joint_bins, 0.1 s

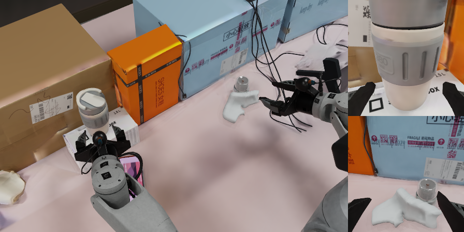R joints -106 -82 115 -113 0 28 37, 461 -303 155, 91 21 -36, 22 -98 -1, 82. L joints 73 -87 -99 -78 8 20 -30, 641 199 150, 91 -30 -30, -31 -95 0, 82. Camera -12 399 1037, 50 -36 -79, -58 -81 0

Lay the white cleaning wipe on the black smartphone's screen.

130 127 124 128 124 136 123 255 139 133 122 112 124 136 121 255
